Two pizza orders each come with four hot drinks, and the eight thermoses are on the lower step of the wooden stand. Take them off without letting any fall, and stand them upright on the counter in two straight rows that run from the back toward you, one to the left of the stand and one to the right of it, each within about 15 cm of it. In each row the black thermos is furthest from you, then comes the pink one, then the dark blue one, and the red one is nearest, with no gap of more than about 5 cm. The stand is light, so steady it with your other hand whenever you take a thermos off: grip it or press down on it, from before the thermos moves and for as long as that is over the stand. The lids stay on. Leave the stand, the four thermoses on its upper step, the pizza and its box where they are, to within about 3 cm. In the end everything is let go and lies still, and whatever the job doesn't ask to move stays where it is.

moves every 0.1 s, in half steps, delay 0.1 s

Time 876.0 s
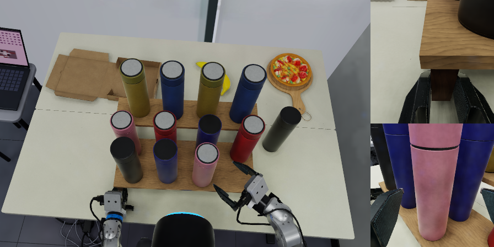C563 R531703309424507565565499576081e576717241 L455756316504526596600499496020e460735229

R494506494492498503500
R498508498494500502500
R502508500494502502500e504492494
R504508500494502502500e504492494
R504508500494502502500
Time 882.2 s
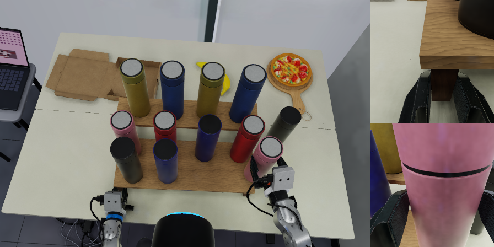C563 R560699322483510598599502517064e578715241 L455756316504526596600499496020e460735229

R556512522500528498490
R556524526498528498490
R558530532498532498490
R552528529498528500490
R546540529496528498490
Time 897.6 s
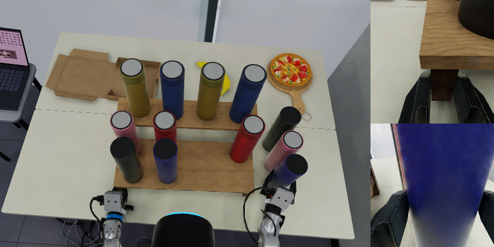C563 R583734319538500592592503462063e561729233 L455756316504526596600499496020e460735229

R498512496
R498510496
R498510496
R498508498
R500504498
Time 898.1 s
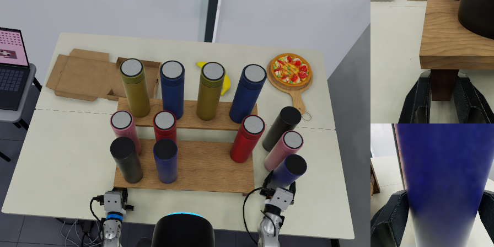C563 R583735319538501593593502462063e561729233 L455756316504526596600499496020e460735229

hold
hold
hold
hold
R500498500500502500520
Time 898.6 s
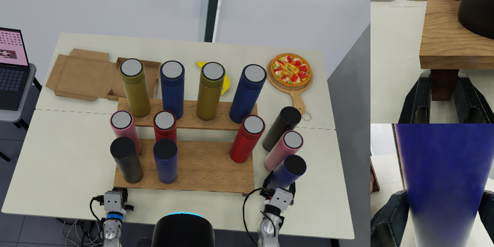C563 R583736318538501592592502462063e561729233 L455756316504526596600499496020e460735229

R500498500500502500520
R500500500500500500517
R502510500
R502510500
R502508500
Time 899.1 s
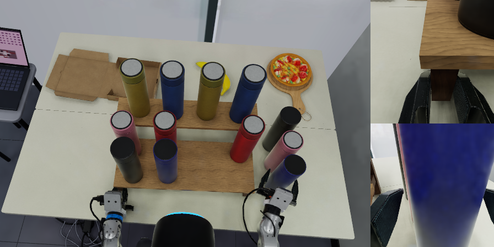C563 R583734319538500593593502462081e561729232 L455756316504526596600499496020e460735229

R502506500
R491500485
R482494467
R467484452498498500500
R456476449
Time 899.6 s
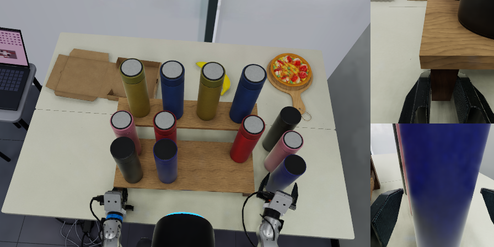C563 R581735313538502592592501462081e560727228 L455756316504526596600499496020e460735229

R443470452500490502500
R433464458502486502500
R422460479502476502500
R418458497504470500500
R426466507502472500500
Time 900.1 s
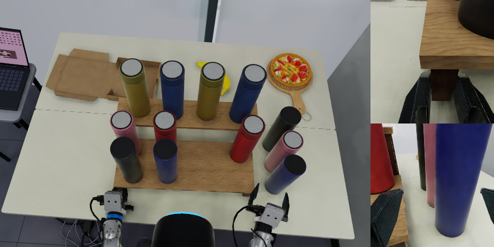C563 R570729306530502595595501470081e559723219 L455756316504526596600499496020e460735229

R433470521502468500500
R436472536500464500500
R452480533500472502500
R464486534498476504500
R474488536498480504500
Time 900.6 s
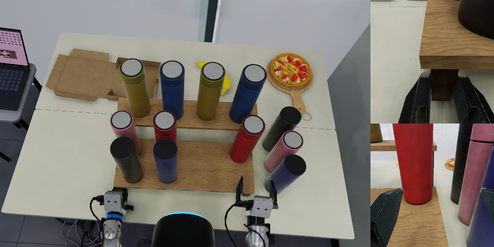C563 R558722312509500600600500491081e564723224 L455756316504526596600499496020e460735229

R477486540498480502500
R484494533496484500500
R489498523496488500500
R495500518496492500500
R497500516498494502500
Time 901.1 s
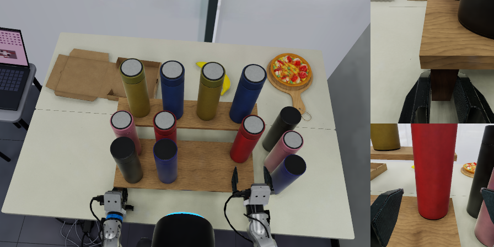C563 R553719319496500600600500504081e568724232 L455756316504526596600499496020e460735229

R495498516498494502500
R497498516498494500500
R497496514498494500500
R497496514498494500500
R499498512
